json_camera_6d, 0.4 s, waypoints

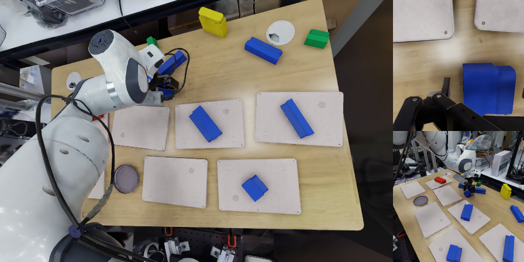R -122 -160 761, 28 13 95, -96 -5 28, 87. Camera 700, -28 -10 -95
{"arm": {"position": [-0.122, -0.160, 0.761], "rotation": [-0.084, 0.990, -0.110, -0.958, -0.050, 0.284], "gripper": 0.087}}

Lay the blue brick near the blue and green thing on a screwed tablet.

{"arm": {"position": [-0.120, -0.168, 0.770], "rotation": [-0.069, 0.993, -0.095, -0.958, -0.040, 0.285], "gripper": 0.048}}
